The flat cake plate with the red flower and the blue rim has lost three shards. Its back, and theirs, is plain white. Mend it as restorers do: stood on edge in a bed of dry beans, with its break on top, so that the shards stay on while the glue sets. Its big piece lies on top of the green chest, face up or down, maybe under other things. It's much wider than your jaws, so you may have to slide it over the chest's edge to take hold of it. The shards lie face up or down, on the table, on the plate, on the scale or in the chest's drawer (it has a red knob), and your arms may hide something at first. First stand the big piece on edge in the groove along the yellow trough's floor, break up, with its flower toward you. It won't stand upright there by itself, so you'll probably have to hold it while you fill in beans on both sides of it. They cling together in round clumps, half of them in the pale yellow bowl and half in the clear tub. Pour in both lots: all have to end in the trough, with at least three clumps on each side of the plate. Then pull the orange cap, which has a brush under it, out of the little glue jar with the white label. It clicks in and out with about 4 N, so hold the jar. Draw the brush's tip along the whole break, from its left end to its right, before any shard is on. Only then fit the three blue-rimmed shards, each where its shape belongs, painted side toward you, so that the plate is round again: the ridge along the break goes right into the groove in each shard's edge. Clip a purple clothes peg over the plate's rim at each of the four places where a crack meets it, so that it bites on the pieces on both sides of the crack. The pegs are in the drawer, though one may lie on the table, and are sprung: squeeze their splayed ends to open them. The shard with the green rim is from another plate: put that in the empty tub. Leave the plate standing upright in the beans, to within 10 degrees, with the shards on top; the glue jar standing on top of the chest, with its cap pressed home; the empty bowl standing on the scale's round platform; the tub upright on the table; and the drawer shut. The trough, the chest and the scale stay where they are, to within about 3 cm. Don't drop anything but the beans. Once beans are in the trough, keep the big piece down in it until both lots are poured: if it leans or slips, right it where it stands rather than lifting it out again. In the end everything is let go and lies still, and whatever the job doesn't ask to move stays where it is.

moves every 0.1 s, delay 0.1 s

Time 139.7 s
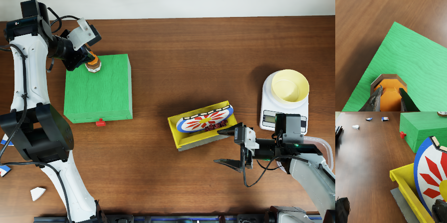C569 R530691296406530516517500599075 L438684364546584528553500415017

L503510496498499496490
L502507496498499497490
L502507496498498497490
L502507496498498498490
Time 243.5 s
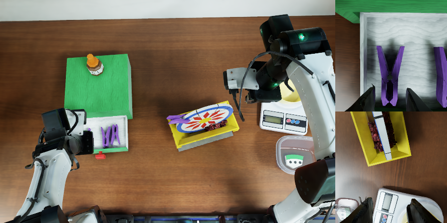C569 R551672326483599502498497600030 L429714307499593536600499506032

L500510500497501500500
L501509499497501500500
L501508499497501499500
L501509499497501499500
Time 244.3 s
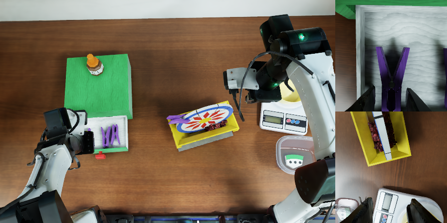C569 R551672326483599502498497600030 L429719307499595532600498507032

L501504500
L501501501
hold
hold
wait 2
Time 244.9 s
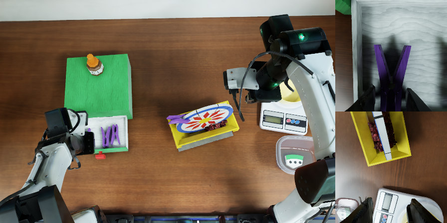C569 R551672326483599502498497600030 L429720307500595530600498507032

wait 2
L501499502
L501499502
hold
L500499502
L500499502
L500499502
L499499502
L499499502
L499498502
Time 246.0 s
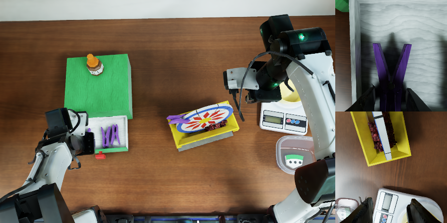C569 R551672326483599502498497600030 L429721307500596530600498507032

L499498502
L499498502
L500498502
L500498502
L500499501
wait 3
L500500500500500500481
L500500500500500500481
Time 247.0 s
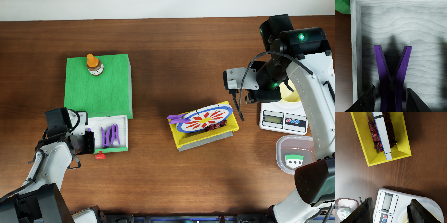C569 R551672326483599502498497600030 L429720307500595530600498507027

L500500500500500500492
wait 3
L500493500502500501506
L500486500504500501500
L501471499505501502500
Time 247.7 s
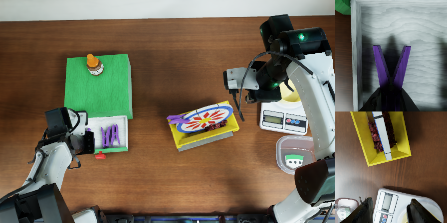C569 R551672326483599502498497600030 L429720307500595531600498507018

L503461498505503502500
L522461492504519502500
L541467484501535501500
L557483476499548501500
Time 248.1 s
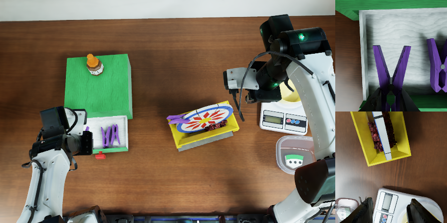C569 R551672326483599502498497600030 L432709304501595532600500498018

L563493476500555500500
L566503473499557499500
L567511466497558499500
L566517460495557499500
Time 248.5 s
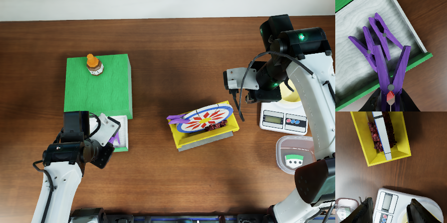C569 R551672326483599502498497600030 L451705298515595528583503444018

L565519457495557499500
L563527457495555498500
L560536457494554498500
L544540463493541499500
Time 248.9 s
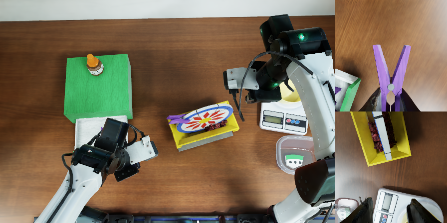C569 R551672326483599502498497600030 L473709288527595513534503406018

L529539468493530499500
L512532476494516499500
L503526480494509500500
L499517483495504500500
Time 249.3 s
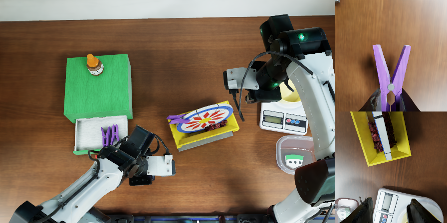C569 R551672326483599502498497600030 L483719283529596502505501400018

L499512484495503499500
L499509485495502499500
L499508485495502499500
L499508485495502499500
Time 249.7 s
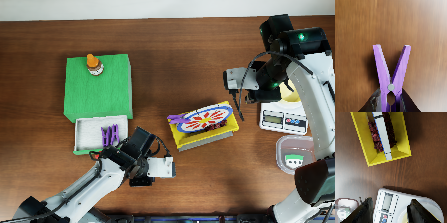C569 R551672326483599502498497600030 L483721283529596502503501400018

L499508486495501499500
L499506489496501499530
L500503493497501500530
L501502496499501500515
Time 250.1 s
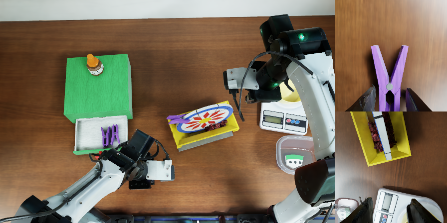C569 R551672326483599502498497600030 L483723280530595498502498400039

L500501498
hold
hold
L501493500500499506500
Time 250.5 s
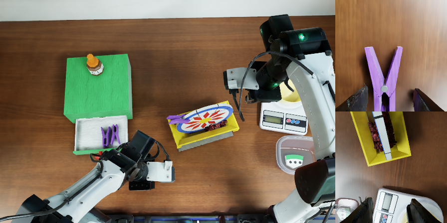C569 R551672326483599502498497600030 L483723279530595497501497400047

L504487501500499511500
L508486506501498522500
L512488516505496529500
L512493518506495535500
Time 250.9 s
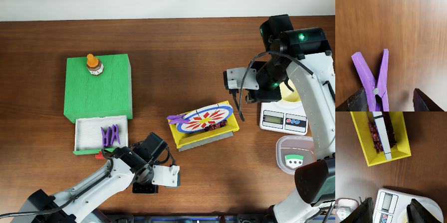C569 R551672326483599502498497600030 L485721275515598490496491401047

L510495519508494538500
L511495520510494538500
L513494521512495537500
L512498521512495528500
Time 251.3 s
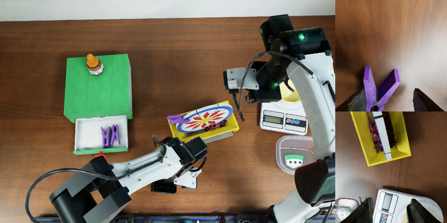C569 R551672326483599502498497600030 L489721274473595487498486401047

L510502520513496519500
L504504517511496511500
L503504514509498506500
L502501512507499503500
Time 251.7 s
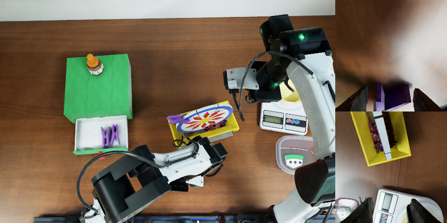C569 R551672326483599502498497600030 L491723277454589491503491400047

L502499512506499502500
L502499511506500502500
L502499511506500501500
L502499511506500501500
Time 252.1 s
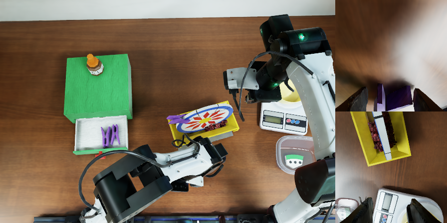C569 R551672326483599502498497600030 L491723277454588492503492400047

L502499511505500501500
L502499509504500501500
L503499507503500500500
L502499505
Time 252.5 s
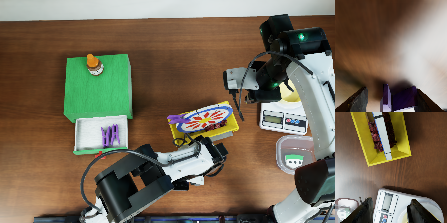C569 R551672326483599502498497600030 L491723279453588495503495400047

L501499502
hold
hold
hold
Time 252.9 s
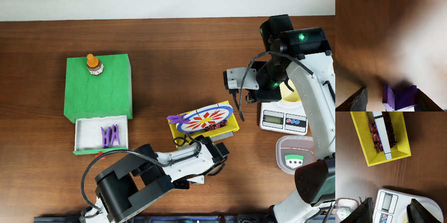C569 R551672326483599502498497600030 L492723279453588496503497400047

L500500500500500500461
L500500500500500500461
L500500500500500500483
hold
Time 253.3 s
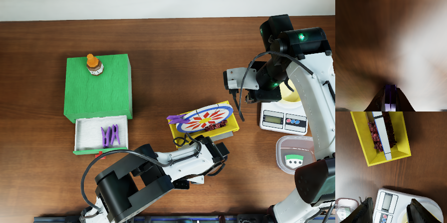C569 R551672326483599502498497600030 L492723279453588496503497400012

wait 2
L500494500501500499505
L500488500501500498500
L500473500502500496500
L501459500502501495500
L503463501503501495500
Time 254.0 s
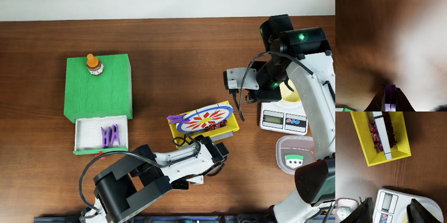C569 R551672326483599502498497600030 L491720279452588496503497400012

L505476502502500495500
L501482502500496493500
L501480504499492488500
L504465509499484474500
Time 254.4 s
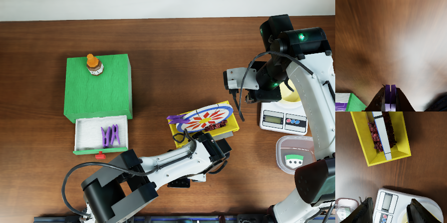C569 R551672326483599502498497600030 L492713280457590498504499400012

L507453513498477463500
L509447513499476456500
L511448510498479453500
L511452506498483453500
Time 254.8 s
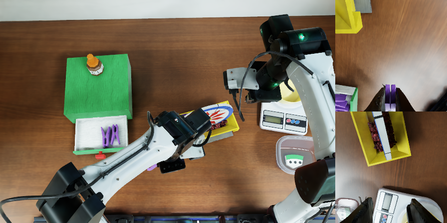C569 R551672326483599502498497600030 L494698289494600497529499404012

L510454503499487454500
L512453502501491454500
L513451502504494454500
L513451502507498456500
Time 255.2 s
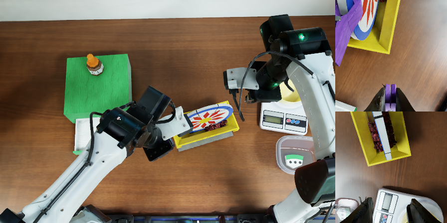C569 R551672326483599502498497600030 L496679298547588512546487412012

L513451501509500457500
L513451501512503460500
L512452500513505462500
L518466506514508467500
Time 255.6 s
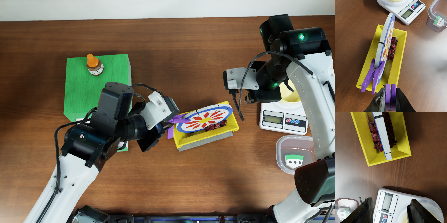C569 R551672326483599502498497600030 L499664305575560529544489411012

L524482513514510470500
L529509517509511477500
L529531520503510482500
L522541508496508491500
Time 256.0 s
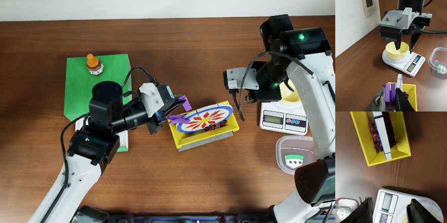C569 R551672326483599502498497600030 L507653316591521536536504407012

L514539494491507497500
L508522486494506499500
L505510487497505499500
L503508487497505499500
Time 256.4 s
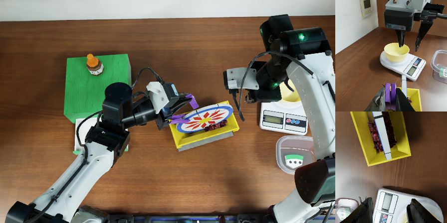C569 R551672326483599502498497600030 L510662320593517534534499406011

L503508487497505499500
L503509488498504500500
L503509488498504500500
L503506490498504500500
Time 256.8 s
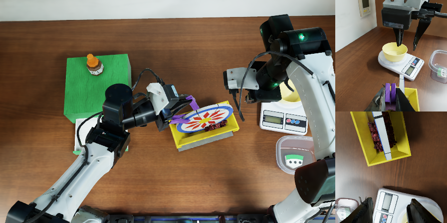C569 R551672326483599502498497600030 L511663319593517532533498406011

L502501494
L501499496
L500500498
hold
